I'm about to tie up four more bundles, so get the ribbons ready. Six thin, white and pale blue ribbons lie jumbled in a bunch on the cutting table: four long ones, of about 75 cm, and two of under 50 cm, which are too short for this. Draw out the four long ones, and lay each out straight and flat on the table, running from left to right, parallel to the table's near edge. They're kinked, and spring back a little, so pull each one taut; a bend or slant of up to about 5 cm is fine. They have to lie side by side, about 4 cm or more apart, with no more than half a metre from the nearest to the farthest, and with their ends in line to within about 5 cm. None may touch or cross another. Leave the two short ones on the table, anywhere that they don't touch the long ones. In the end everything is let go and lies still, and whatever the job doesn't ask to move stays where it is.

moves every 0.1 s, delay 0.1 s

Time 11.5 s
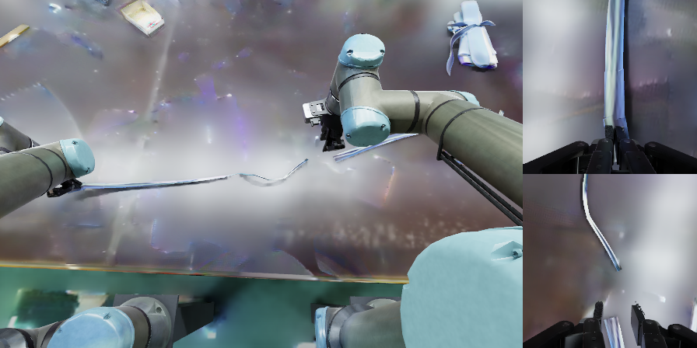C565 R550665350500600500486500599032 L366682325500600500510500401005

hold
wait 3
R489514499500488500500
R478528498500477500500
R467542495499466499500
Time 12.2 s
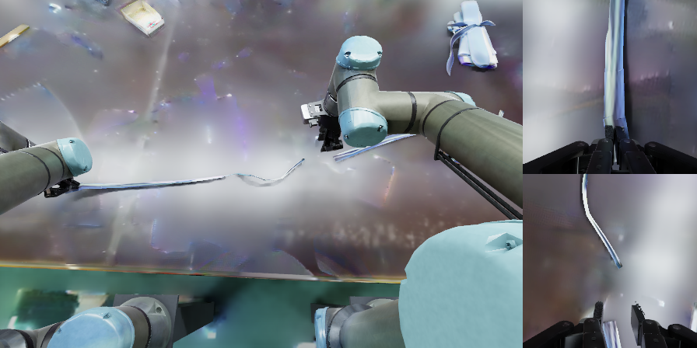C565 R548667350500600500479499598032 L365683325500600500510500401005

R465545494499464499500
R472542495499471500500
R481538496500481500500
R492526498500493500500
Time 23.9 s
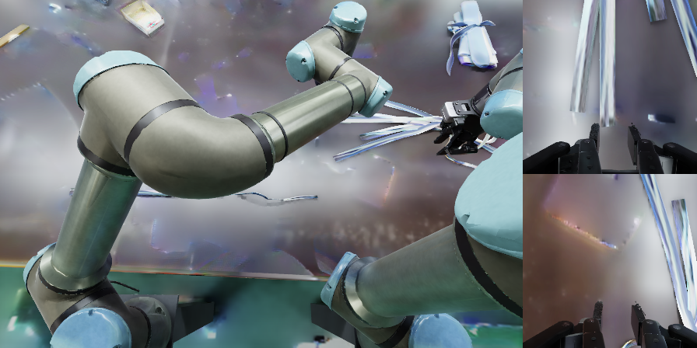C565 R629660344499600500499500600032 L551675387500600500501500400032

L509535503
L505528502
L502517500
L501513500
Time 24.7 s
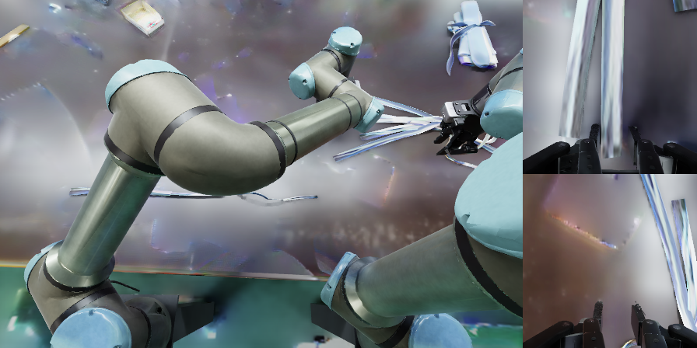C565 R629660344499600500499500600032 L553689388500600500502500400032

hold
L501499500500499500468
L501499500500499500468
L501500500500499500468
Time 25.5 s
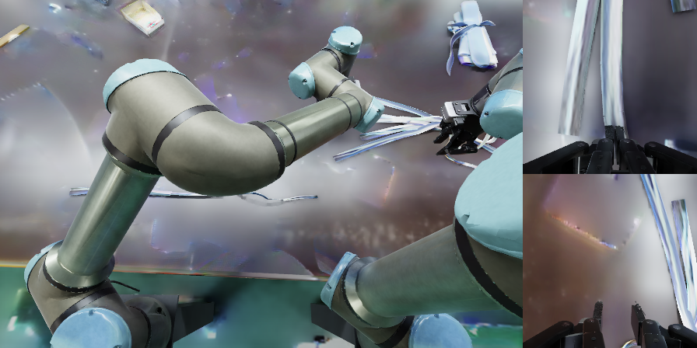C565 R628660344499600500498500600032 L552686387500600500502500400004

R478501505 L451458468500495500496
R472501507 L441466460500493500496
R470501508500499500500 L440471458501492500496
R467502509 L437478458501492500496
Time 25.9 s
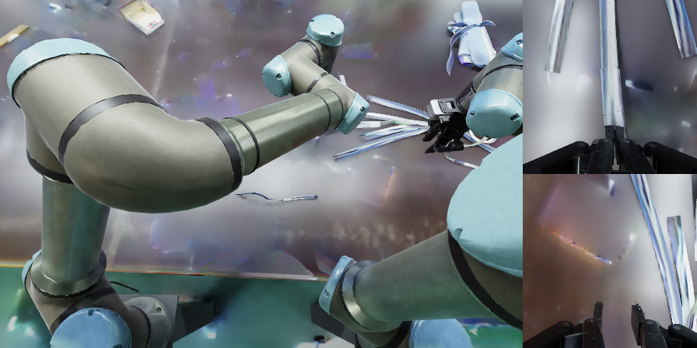C565 R620661346499600499498501600032 L534673375500600499508499400004

R467502509 L435481459500492500496
R467502509500499500500 L431486466500493500496
R467502508 L429490469500494499496
R467502508 L426495475501495499496
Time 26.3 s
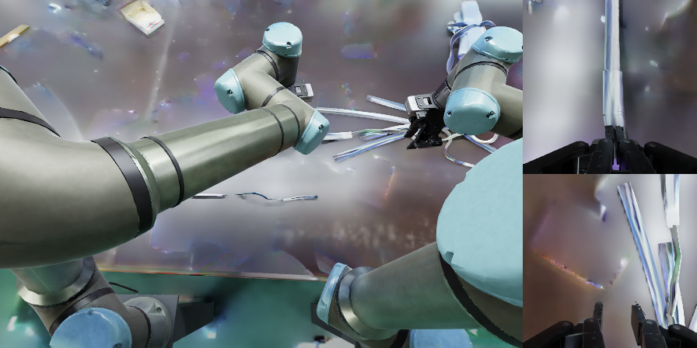C565 R608661349500600500496500600032 L510667361500600500517500402004

R467502509500499500500 L424497478
R468503509 L424500484500500500496
R468502510 L423502487500502500496
R468502509501499500500 L422505490500503500496
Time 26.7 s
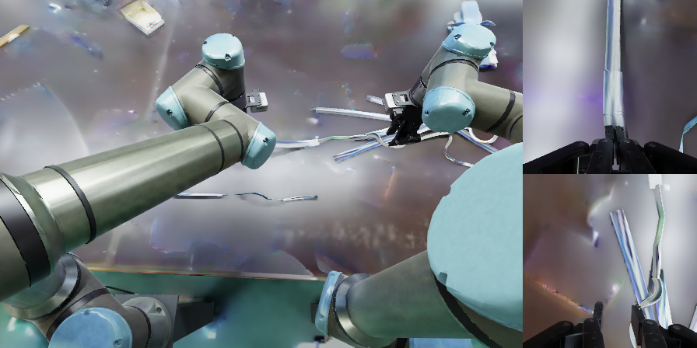C565 R596662353500600499495501600032 L482667353500600500520500402004

R467501509 L422506491500503500496
R467501509 L422508494500503500496
R467502509 L422509496
R467502510500499500500 L422510498500502500496
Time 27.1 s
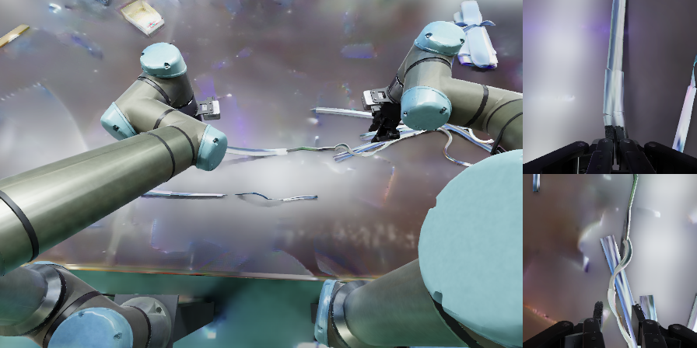C565 R584663356500600500494500600032 L453669350500600500516500401004

R467502509 L422511498500503500496
R467502509 L422511498500503500496
R468502509500499500500 L421512497500503500496
R468502510 L422512498
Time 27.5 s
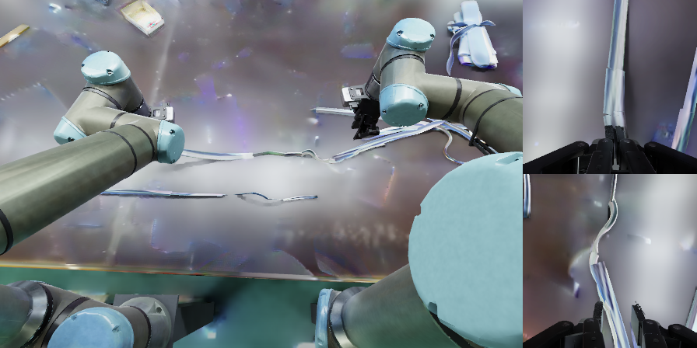C565 R572663359500600500493500600032 L424673350500600500512500401004

R468501509 L422512498500503500496
R468501509 L422512498
R468501508500499500500 L422511498500503500496
R472502508 L422512498500502499496
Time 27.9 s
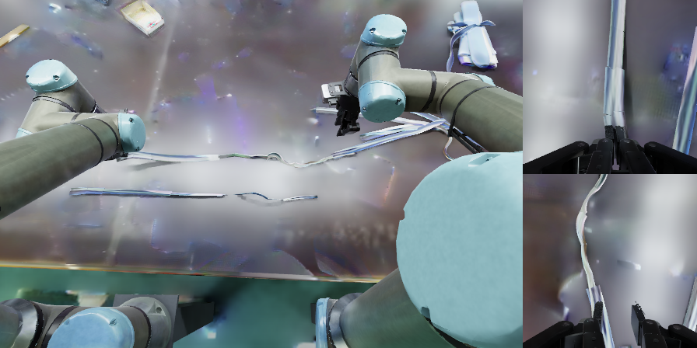C565 R561664363500600500492500600032 L395678349500600500509500400004

R476502506 L423511499500503499496
R484501505 L439509499
R488500503 L455507499500502500496
R494500501 L479504499
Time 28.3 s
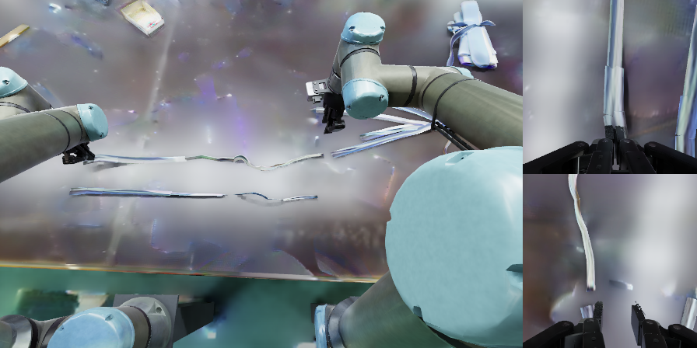C565 R553664365500600500491500600032 L370681348500600500506500400004

R497500500 L491501500
hold
hold
hold
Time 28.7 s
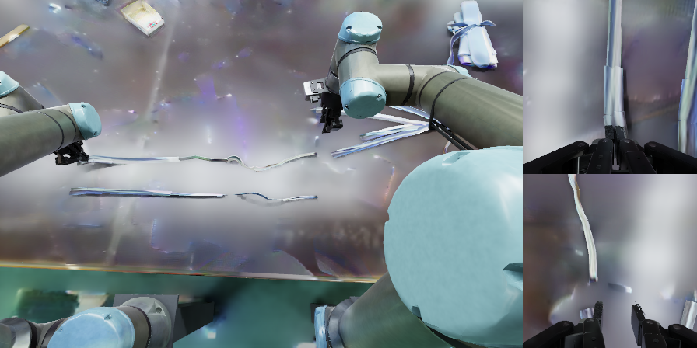C565 R552664365500600500491500600032 L366682348500600499505499400004

hold
R494514492500499500500
R488529484500498500500
R482544475499497500500
R481548474
R486544480500498500500
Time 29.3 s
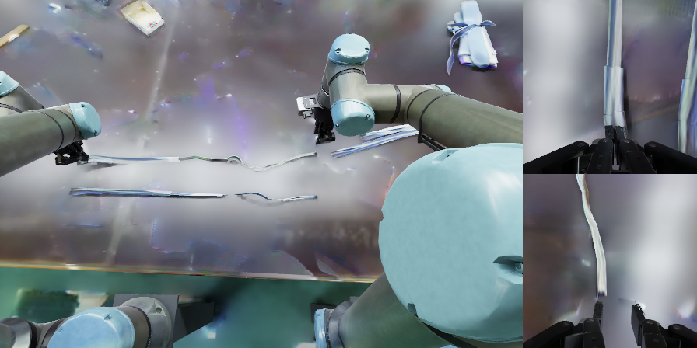C565 R547675359500600500489500599032 L366682348500600500505500400004

R491538487
R497524495
R498516497
R500506499
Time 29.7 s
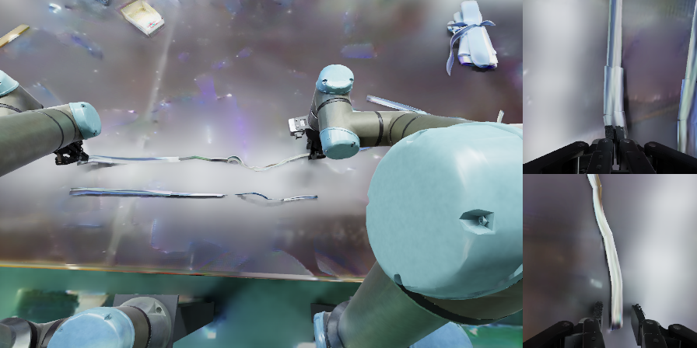C565 R544687355500600500488500599032 L366682348500600500505500400004

R500503499
hold
hold
R500501499499500500468
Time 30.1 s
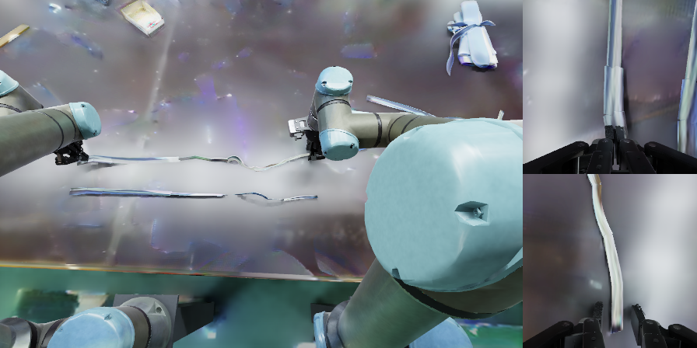C565 R544688355500600500488500599032 L366682348500600500505500400004

R500502499499500500468
R500501500500500500469
R500500500500500500484
R499494486500504500500 L500505500500503500496
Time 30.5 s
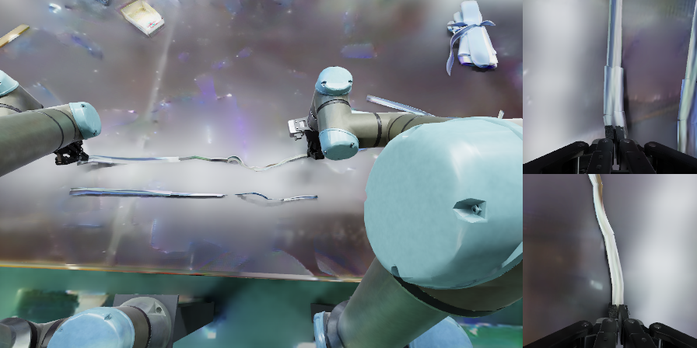C565 R544689355500600500488500599004 L366682348500600500505500400004

R498488472500508500500 L500510501500506500496
R497490462501512500500 L500514501500508500496
R497497462500514500496 L500514500500507500496
R498501476500509500496 L500509499500504500496
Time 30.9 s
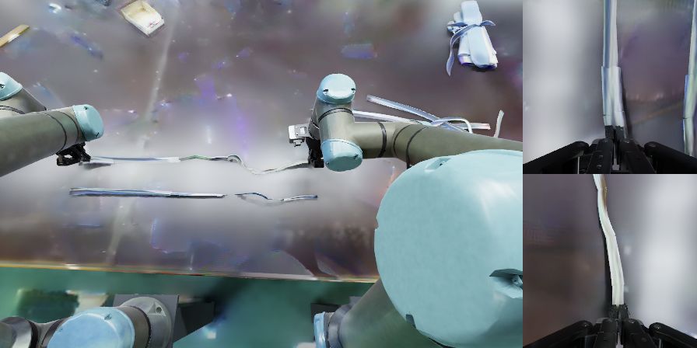C565 R543686345500600500498500600004 L366685349500600500499500400004

R499500491500504500496 L500505499
L500502499
L500502499
hold
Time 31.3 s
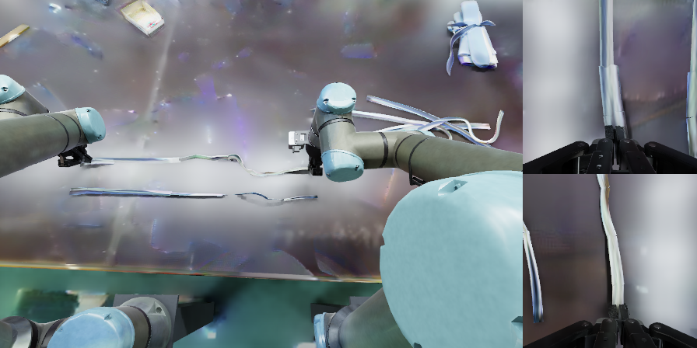C565 R543686341500600499504501600004 L366686349500600500496500400004

hold
R501500500 L499501500
R502500500 L498501500
R503500499 L497500500
R503500499 L497499501
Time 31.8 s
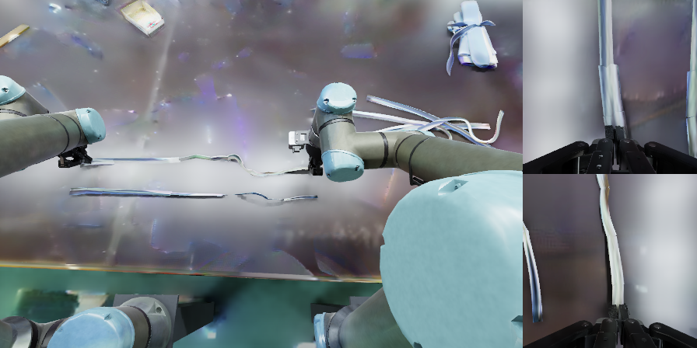C565 R543686341500600499504501600004 L366687348500600500496500400004

R503500499 L497499501
R503499500 L497500501
R504499500 L497500500
R504499500 L497500500
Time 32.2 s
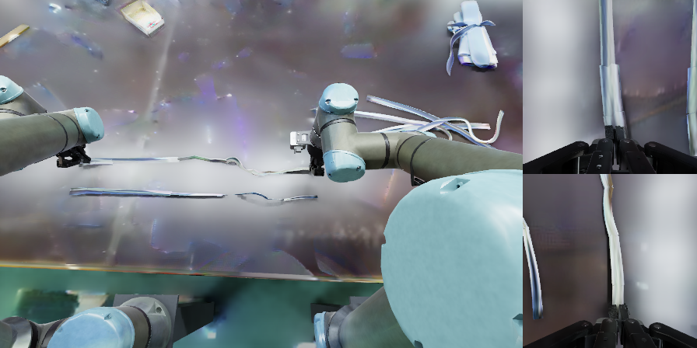C565 R544686341500600499504501600004 L365687348500600500496500400004

R503500499 L497499500
R503500499 L497499501
R503500500 L497500501
R503499500 L497500501
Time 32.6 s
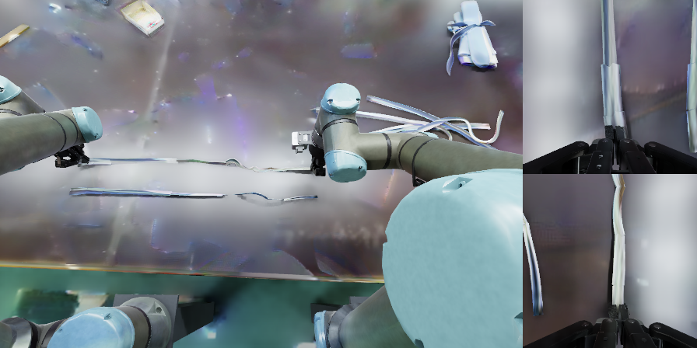C565 R545686341500600499504501600004 L364687348500600500496500400004

R503499500 L497500500
R500500500 L500500500
hold
R499500500 L501500500
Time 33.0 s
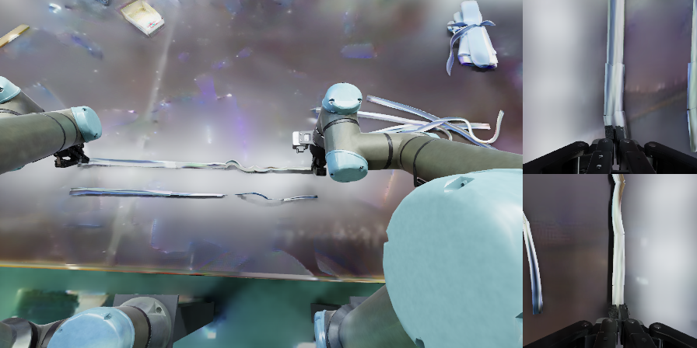C565 R545686341500600499504501600004 L364687348501600500496500400004

hold
R498502500 L502502500
R497504501 L503505500
R497503501 L503505500
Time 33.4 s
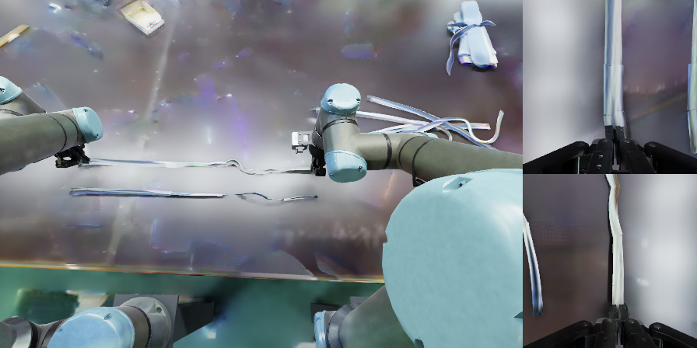C565 R545687341500600499504501600004 L364687348500600500496500400004

L501503500
L500500501
hold
R500500500500500500528 L500499501500500500528
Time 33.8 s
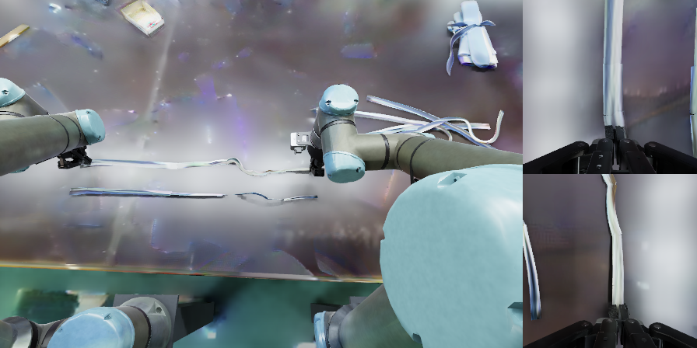C565 R544687341500600499504501600004 L365688348500600500496500400004

R500500500500500500528 L500500500500500500528
R500500500500500500528 L500500500500500500528
R500500500500500500516 L500500500500500500517
R502484500 L504481502500500500505
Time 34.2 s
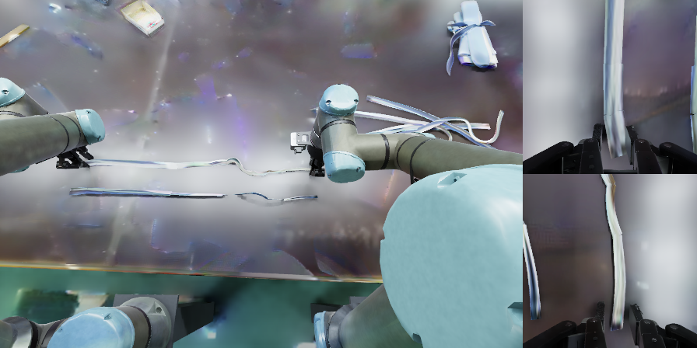C565 R544687341500600499504501600030 L365688348500600500496500400030

R504469500 L509463504
R515454503 L525446507
R524453504 L538444507500499500500
R534461506 L557457505500497500500
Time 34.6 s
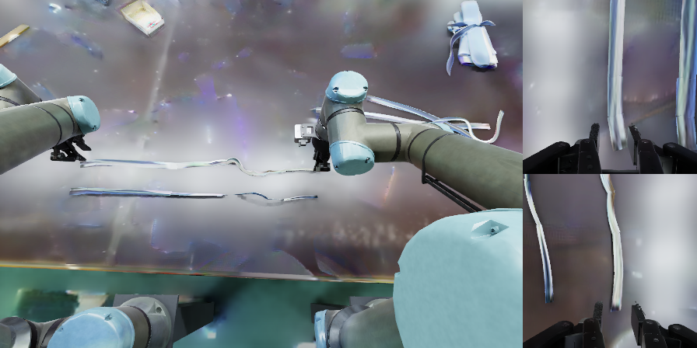C565 R547676341500600499504501600032 L370676350501600499496499400032

R538472506 L566471503501495500500
R543485506500499500500 L574489500501495500500
R545490506 L575494500500495500500
R546495506 L576499500500495500500
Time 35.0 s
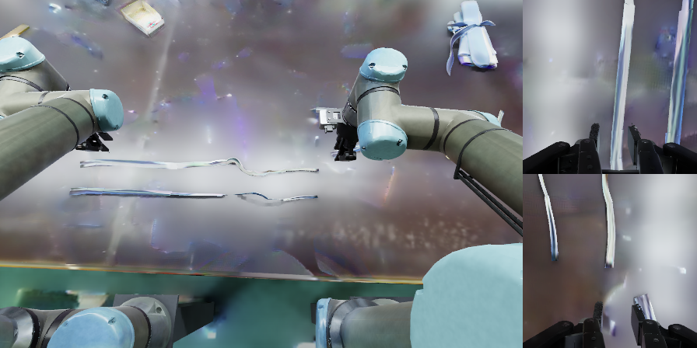C565 R562667343500600499503501600032 L394666351501600500502500400032

R546496507 L576499500500495500500
R546497507501499500500 L575499499500495500500
R546497507 L575499499500495500500
R546498507 L575499499500495500500
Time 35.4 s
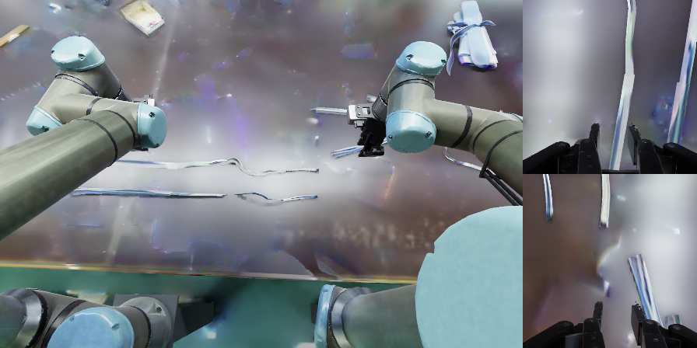C565 R578665345500600500503500600032 L423666351500600500508500400032

R546497507 L576499499500495500500
R546498506499499500500 L576499500500495500500
R546497506 L576500500500495500500
R545498507 L575500500500495500500
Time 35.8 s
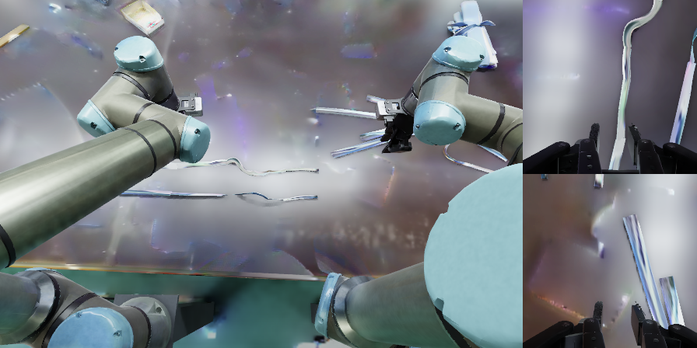C565 R595664348500600500502500600032 L450666351500600500515500401032

R545497507500499500500 L575499499500495500500
R546498506 L576499499500495500500
R546498506 L576500500500495500500
R546498506 L576500500500495500500
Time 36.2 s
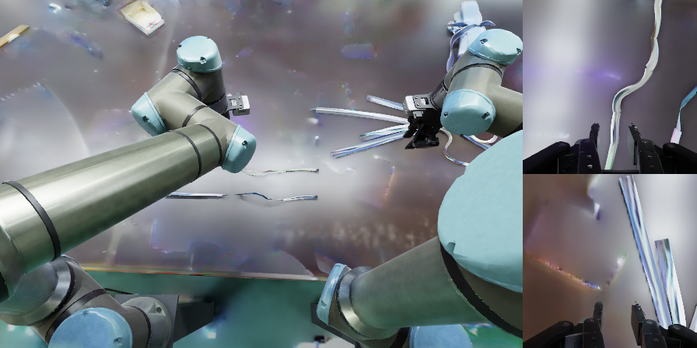C565 R612663350500600500501500600032 L478665350500600500521500402032

R546498507 L575500500500495500500
R546498506500499500500 L576500499500495500500
R546498506 L575500499500495500500
R546497506 L576500499500495500500
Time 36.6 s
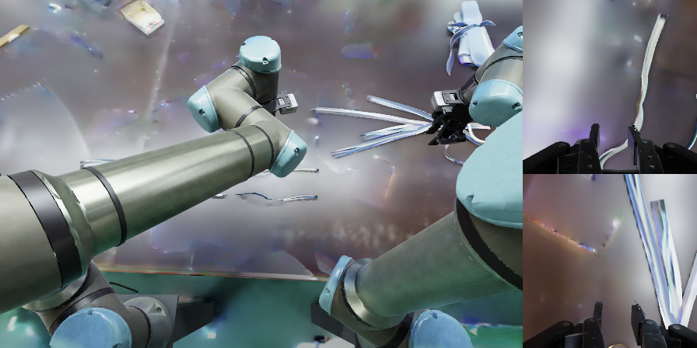C565 R629662353500600500500500600032 L506665350501600500527500404032

R546498506 L575500500500495500500
R546498506500499500500 L576502500500496501500
R546498506 L575504500500496501500
R546498506 L575506499
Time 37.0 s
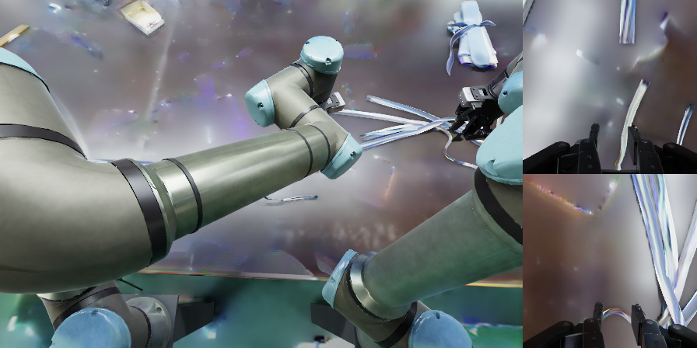C565 R646661355500600500499500600032 L534666350500600500533500405032

R546498506 L575508500
R538499505500499501500 L564508500
R531499504 L553508500
R516500502 L527505500
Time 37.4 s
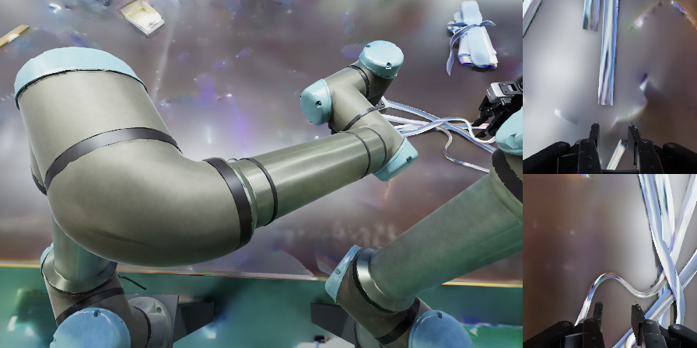C565 R661660358500600500498500600032 L560668350500600500534500406032

R507500501 L512503500
hold
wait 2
L501513505500502500500
L503526511500504500500
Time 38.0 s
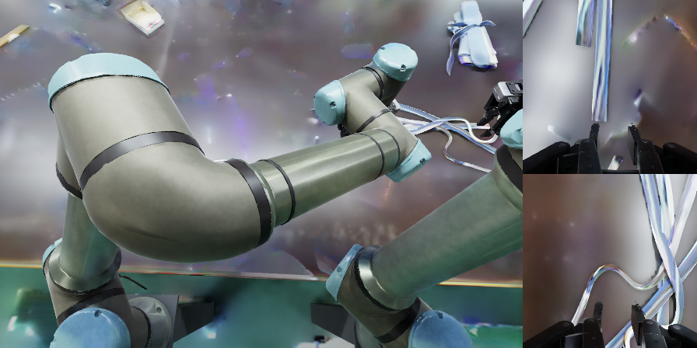C565 R664660358499600500498500600032 L565669350500600500534500406032

L505538515500505500500
L506540515500506499500
L504535510500504499500
L503528506
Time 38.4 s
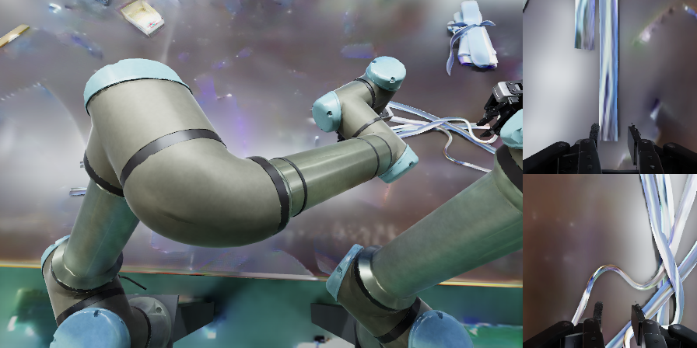C565 R664660358499600500498500600032 L567682355500600500528500404032

L501517501
L500513500
L499505500
L500503500
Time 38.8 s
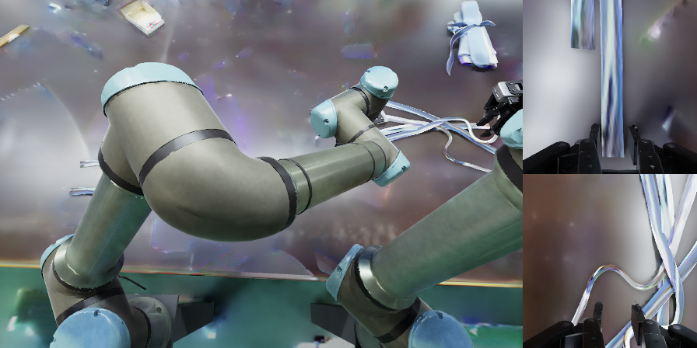C565 R664660358499600500498500600032 L567689356501600500527500404032

hold
hold
hold
L500501500500500500468
L500501500500500500468
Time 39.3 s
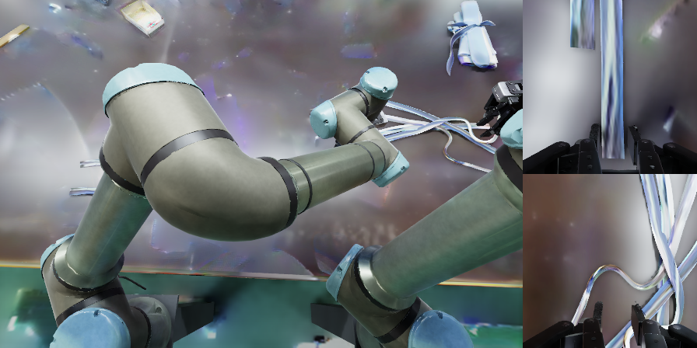C565 R664660358499600500498500600032 L567689356500600500527500404032

L500501500500500500468
L500500500500500500483
R493499501 L490484501
R486499502 L481468503
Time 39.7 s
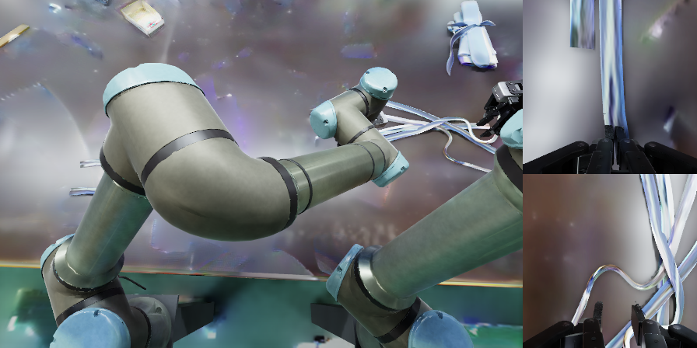C565 R664660358499600500498500600032 L567689356500600500527500404005

R472497505 L460456510500503500500
R464495506 L447457517500505500496
R455493508 L435465522500508500496
R454493508 L434470524500508500496
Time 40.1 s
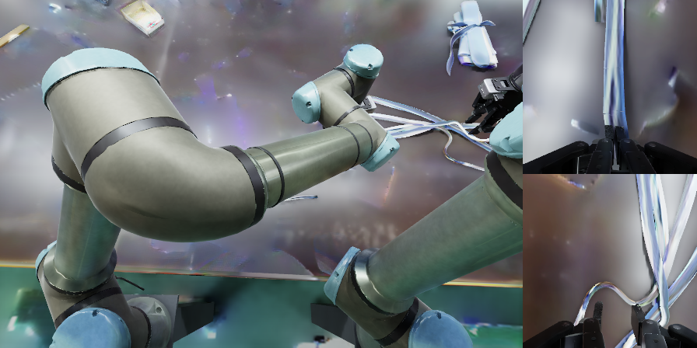C565 R654659360499600500498500600032 L552676360500600500523500403005

R452493509 L431478523500509500496
R453494508500499500500 L429481522500508500496
R452494508 L427487517500507500496
R452494508 L427489515501507500496
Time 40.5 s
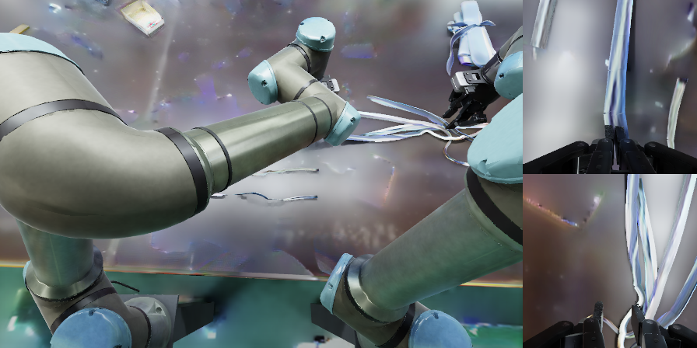C565 R636656363499600500497500600032 L526668368500600499513499401005

R452494508 L425494512501505500496
R453494508 L425496511501504500496
R453494508 L424500507
R452494508 L425501505500502499496
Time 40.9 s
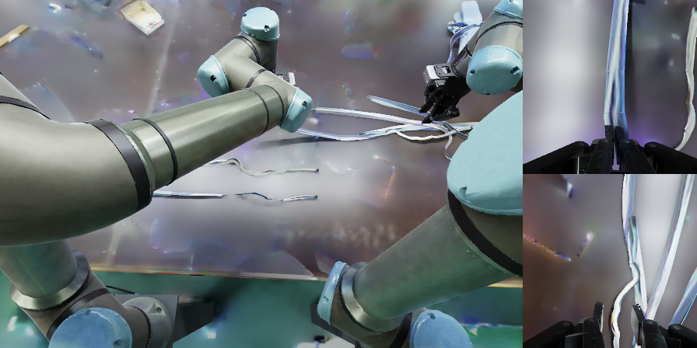C565 R619654367499600500497500600032 L499667373500600500507500400005

R452494507 L424503503
R452494507500499500500 L424504503
R453493508 L424506501
R453493509 L425507500500501500496
